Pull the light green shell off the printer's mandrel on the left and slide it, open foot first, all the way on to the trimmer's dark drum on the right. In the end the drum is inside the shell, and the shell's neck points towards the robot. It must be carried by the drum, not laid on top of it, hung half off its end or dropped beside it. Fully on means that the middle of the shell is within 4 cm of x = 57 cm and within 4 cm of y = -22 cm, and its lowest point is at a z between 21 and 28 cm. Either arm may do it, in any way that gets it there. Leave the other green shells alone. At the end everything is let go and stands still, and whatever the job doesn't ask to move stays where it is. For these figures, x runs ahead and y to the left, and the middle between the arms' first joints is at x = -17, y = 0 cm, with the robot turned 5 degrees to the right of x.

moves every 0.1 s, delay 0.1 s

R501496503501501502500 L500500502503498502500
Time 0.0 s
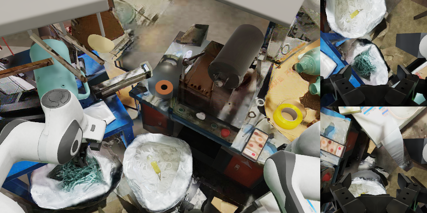C559 R593716313499600502481502402085e572633195 L436718336500600498485499401085e419633220

R502491505501501504500 L500499504505495503500
R503484510502502506500 L499499506509492506500
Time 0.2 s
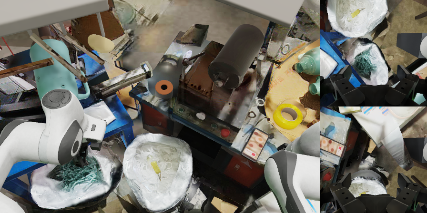C559 R593715313497600503480502402085e572633195 L436717337499600501487501401085e419633219

R503481513503502508500 L498499507512489508500
R504480514503502509500 L499499508513488509500
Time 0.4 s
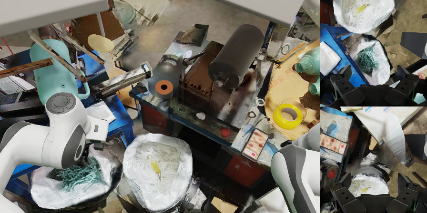C559 R593711316492600505478503402085e573633196 L436717339494600507494507400085e421635217

R504481513503502509500 L499499507512489509500
R503482514503502509500 L498498508512489508500
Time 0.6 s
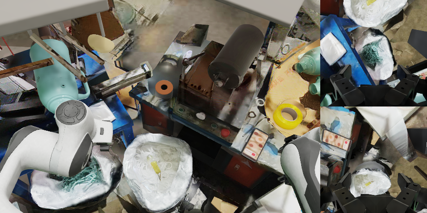C559 R594707318486599507476504403085e574632198 L436717340486598516502516401085e424637213

R502482515503502509500 L498498509513489508500
R504482514503502509500 L498499508513489509500
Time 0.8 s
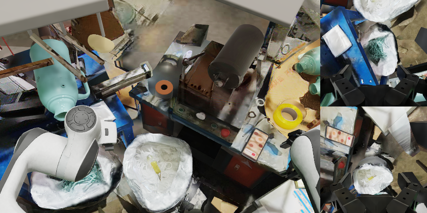C559 R595703321480597510474504404085e576631200 L436716342479595523509525404085e427638211

R505482515503502508500 L498499508512489509500
R504482514503502508500 L499498508512489509500
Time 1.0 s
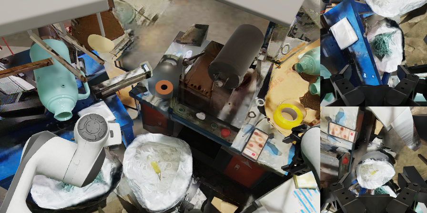C559 R596699325474596513472505404085e577630202 L435716344470591529515534407085e431639209

R503482515503502509500 L498497509513489508500
R504483516503502509500 L498497508513489509500
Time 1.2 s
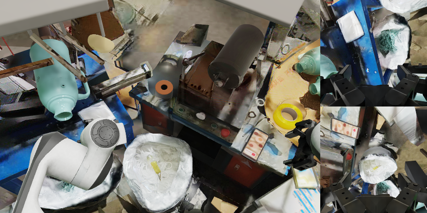C559 R596695328468594515470505405085e578629204 L435715346462586534520543412085e436641209

R505483516503502509500 L498498508513489509500
R504484516503502509500 L499497509513488509500
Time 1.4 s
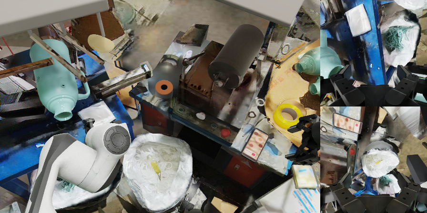C559 R597691331462591518468505406085e580628206 L435715347454580538524553418085e441642208

R503483515503502509500 L499497509512488508500
R504484516503502508500 L499496509512489508500
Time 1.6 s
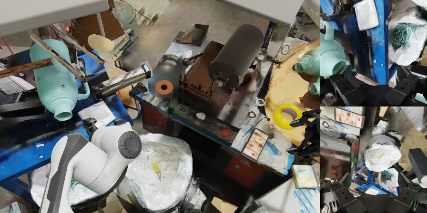C559 R598688334457588521465505406085e581627209 L434714349445573541527562426085e447644209

R504484517503502508500 L500497509512489508500
R504485517503502509500 L499497509513489509500
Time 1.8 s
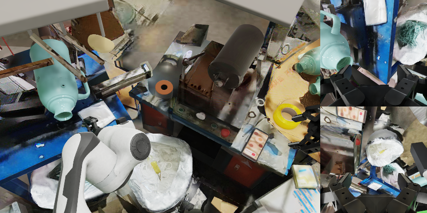C559 R598684338452585524463505407085e582627212 L434713350438566542529569434085e453645210

R505485517503502509500 L499497509513489509500
R505485517503502508500 L500496509512488509500
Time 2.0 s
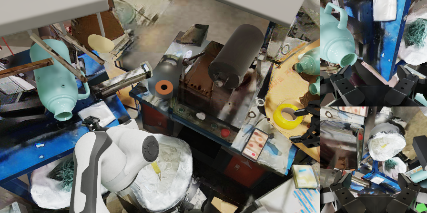C559 R599681341447581526461504408085e584626215 L434713352430558542530577443085e460647212

R504485517503502508500 L500496508512488509500e530509514
R504486518504502509500 L500495509512489509500e530510516
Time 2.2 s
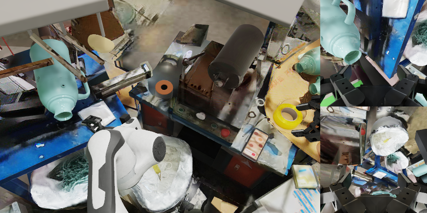C559 R600678345443577529459504409085e585626218 L434712354423549540529583453085e466650214

R505486518504502509500 L500497509512489508500
R505487518503502509500 L500497508512488508500
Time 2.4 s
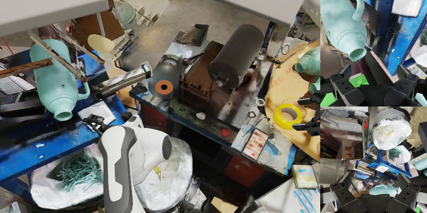C559 R601675348439572532457504410085e586625221 L433712355417541538527589463085e472652218

R504486518503502508500 L501496509512489509500
R505487519504502508500 L502497508512489509500
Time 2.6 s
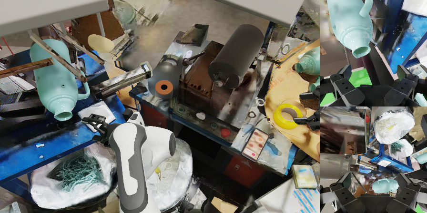C559 R602672352435567535455503411085e587625224 L433711357411532533524593473085e479655222

R505488517503501508500 L501498507512490508500
R503493511502501505500 L502499505507493505500
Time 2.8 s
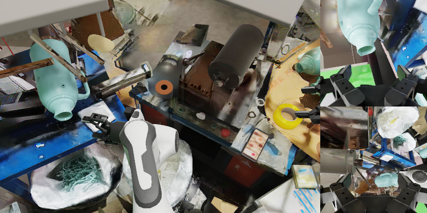C559 R602670356431562537454502411085e587625227 L433710358407523529519597484085e485660226

R503494509502501504500 L501499504505495503500
R501494508502501504500 L500498503506494503500
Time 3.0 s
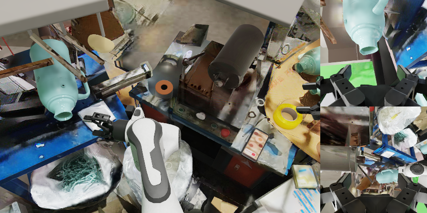C559 R603668358430560539453502412085e588625230 L433710359405518525516598489085e489663229

R503495509501501504500 L501499504506494504500
R503496509501500503500 L501501504505495503500
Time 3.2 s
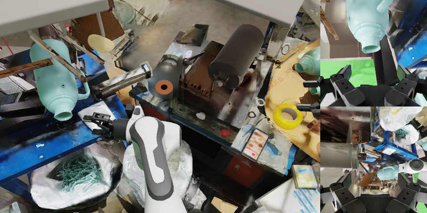C559 R603667360428557540452501412085e588625231 L433709360404515522514599494085e491665231

R501496506501500503500 L501500502503497502500
R502496505501501503500 L501499501503497502500
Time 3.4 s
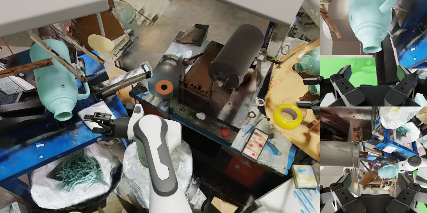C559 R604666361427555540452501412085e588625233 L433710361403512519512599497085e493668233

R502497506 L501499502504497503500
R502496507501501502500 L501500504504496503500
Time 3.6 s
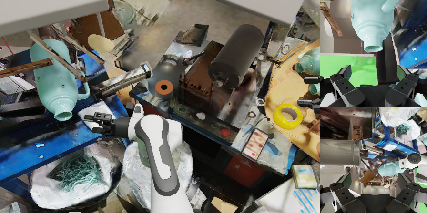C559 R604665362426554541451500413085e588625234 L433709361402510518510599500085e494669234

R501497505 L501501503502497501500
hold
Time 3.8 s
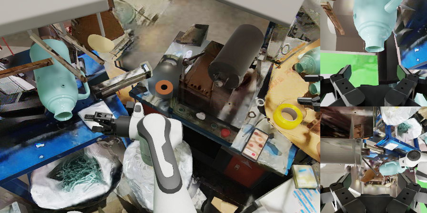C559 R604665364426552542451500413085e589625235 L433709361402508516508600503085e496671236

hold
hold
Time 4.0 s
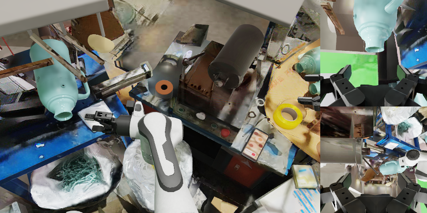C559 R604664364426552542451500413085e589625235 L433709362401507515508600503085e496671236

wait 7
L488501505
L477502510
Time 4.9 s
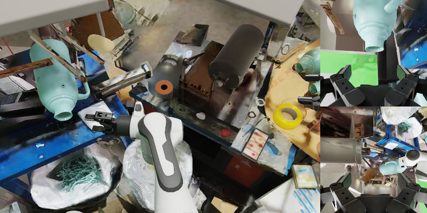C559 R604664364426552542451500413085e589625235 L433709361401508515508600503085e496671237

L467503516
L467503518
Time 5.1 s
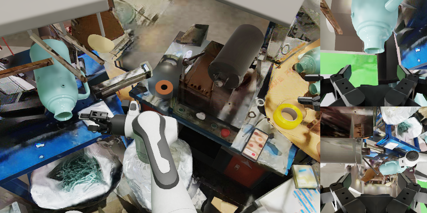C559 R604664364426552542451500413085e589625235 L427710363401508514509600502085e497671239

L477502514
L480502512
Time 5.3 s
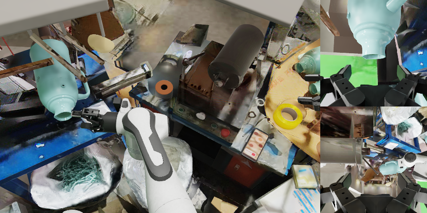C559 R604664364426552542451500413085e589625235 L420711366401509514509600502085e498671243

L481501511
L478501511501501501500
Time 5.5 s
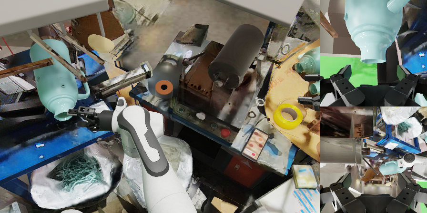C559 R604664364426552542451500413085e589625235 L416711368401509514509600502085e498671246

L483501509e505508510
L489500507
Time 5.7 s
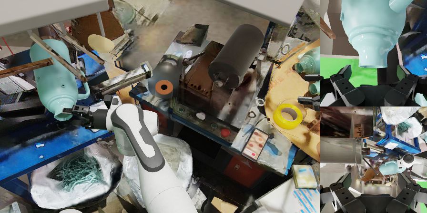C559 R604664364426552542451500413085e589625235 L411712370401509515509600503085e499672249

L492500505
L491501505
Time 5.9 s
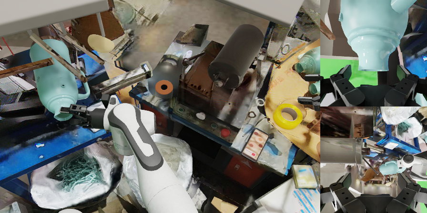C559 R604664364426552542451500413085e589625235 L410712371401508515509600503085e499673250

L491500505
L494499505
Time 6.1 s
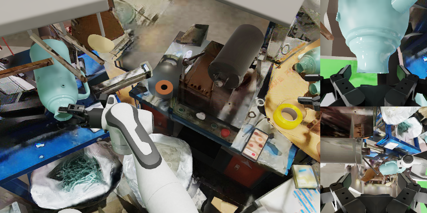C559 R604664364426552542451500413085e589625235 L408712371401508515509600503085e499673251

L495499504
L494500504
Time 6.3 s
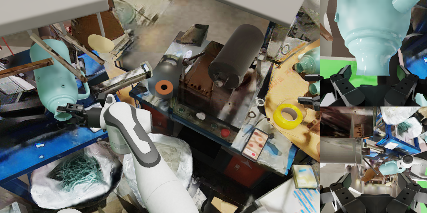C559 R604664364426552542451500413085e589625235 L407712372402508515509600503085e500673252

L494500504
L495499504500501501460
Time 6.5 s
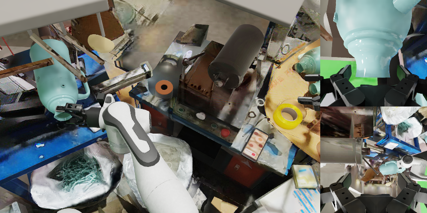C559 R604664364426552542451500413085e589625235 L405712372402509515509600503085e500673253

L498499503500501501460
L499499502501500501460
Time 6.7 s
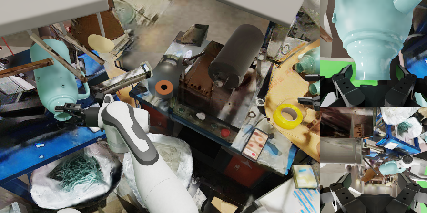C559 R604664364426552542451500413085e589625235 L405712373402508515509600503077e500673254

L499499501501500501460
L499499501500500501460
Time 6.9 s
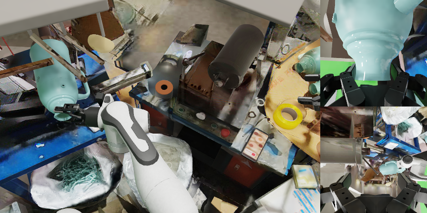C559 R604664364426552542451500413085e589625235 L405712373402508516509600503060e500673254

L499500501500500501460
L499500501500500501460
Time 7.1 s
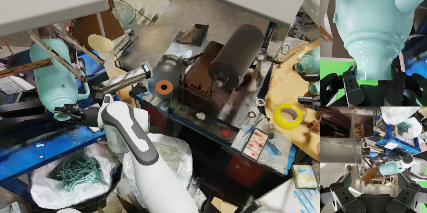C559 R604664364426552542451500413085e589625235 L405712373402508515509600503057e500673254

L502500494500500500460
L505499486
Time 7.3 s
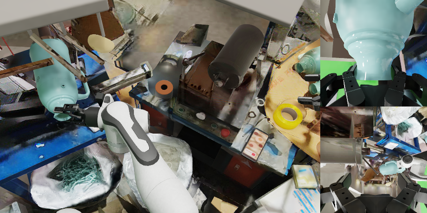C559 R604664364426552542451500413085e589625235 L404712373401507515508600503057e500674253

L510499472
L513498464
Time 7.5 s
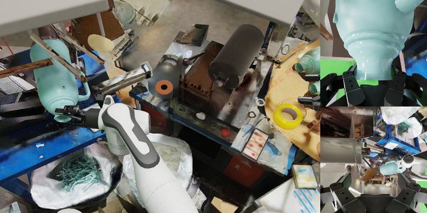C559 R604664364426552542451500413085e589625235 L405712371402508516508600503057e500674252

L509498474
L508498477
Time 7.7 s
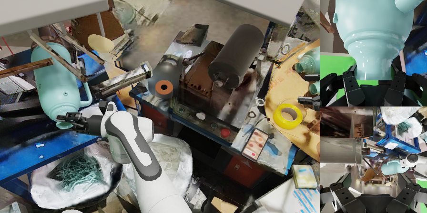C559 R604664364426552542451500413085e589625235 L409712363402508516508600503057e498673242

L507498474501498500490
L511497464
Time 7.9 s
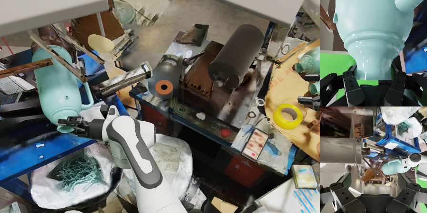C559 R604664364426552542451500413085e589625235 L410712359401508515508600503057e497672237

L510497475
L506498477
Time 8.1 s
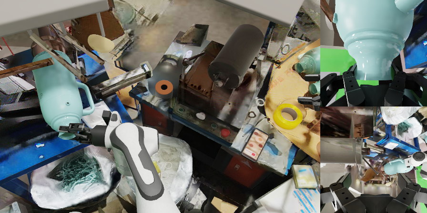C559 R604664364426552542451500413085e589625235 L413712352401507515508600503057e494672230

L504498474
L508498464
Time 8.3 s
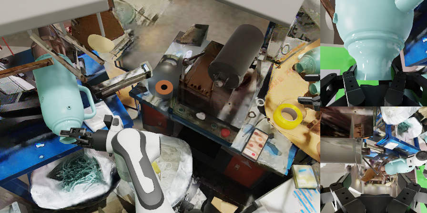C559 R604664364426552542451500413085e589625235 L414712348401508514508600503057e492672224

L509497474
L506497476
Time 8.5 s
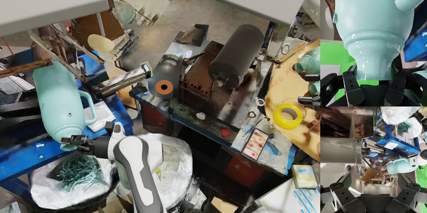C559 R604664364426552542451500413085e589625235 L417712341401508515508600503057e488671218

L504497475
L508498465
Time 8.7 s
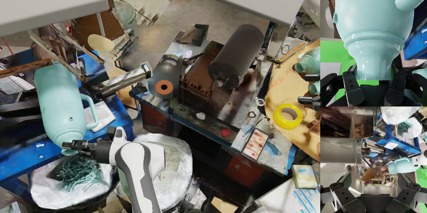C559 R604664364426552542451500413085e589625235 L417712337401508514508600503057e484671212

L508497474
L507497476
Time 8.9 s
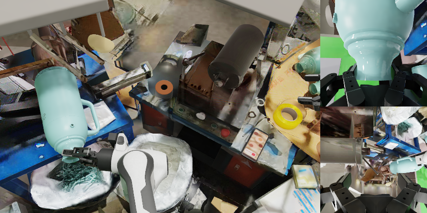C559 R604664364426552542451500413085e589625235 L420712330401508515508600503057e479671206

L507498475
L512498466
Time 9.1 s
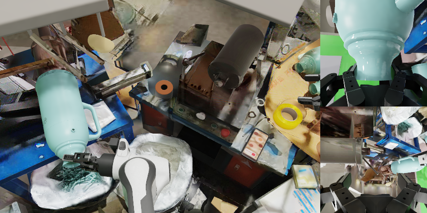C559 R604664364426552542451500413085e589625235 L421711326401508514508600503057e475672201

L510497476
L509498478
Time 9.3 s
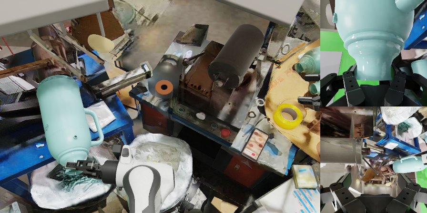C559 R604664364426552542451500413085e589625235 L425711319401508515508600503057e469672197

L510499477
L518499468
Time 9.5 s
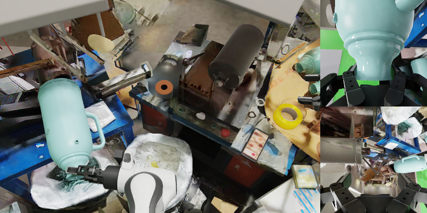C559 R604664364426552542451500413085e589625235 L426712315401508514509600503057e465673193

L514498477
L512501480501502500490
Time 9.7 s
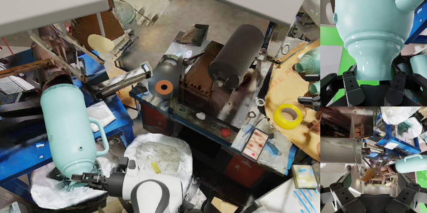C559 R604664364426552542451500413085e589625235 L430712309401508515508600503057e460673191

L514504480501501500490
L522505471501503501490
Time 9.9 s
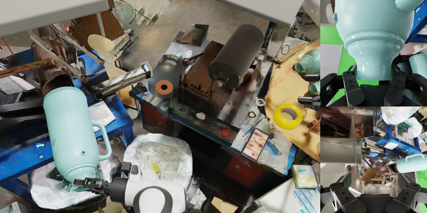C559 R604664364426552542451500413085e589625235 L433712306402508516509600503057e456673188

L515502479
L516503489501504500490
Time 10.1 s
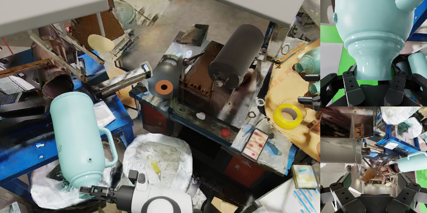C559 R604664364426552542451500413085e589625235 L438713300402508519508600503057e452674186

L523505496501504500490
L528505495500505500490
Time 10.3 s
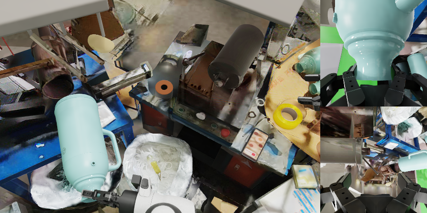C559 R604664364426552542451500413085e589625235 L441714299403508522509600503057e450674185

L528502492500508501490
L526500494501510500490
